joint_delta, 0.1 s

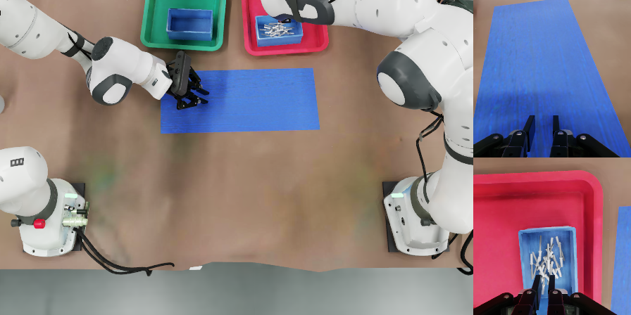R joints 45 35 -13 -99 11 133 115, 550 -145 95, -1 2 -100, -100 -5 1, 12. L joints 16 48 -46 -143 44 192 39, 318 93 32, -8 -66 -75, -99 12 -1, 24. Camera -158 -23 1257, 23 1 -97, 0 -100 -1

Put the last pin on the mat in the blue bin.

R496426492457468470426540 L529407436470470429444540
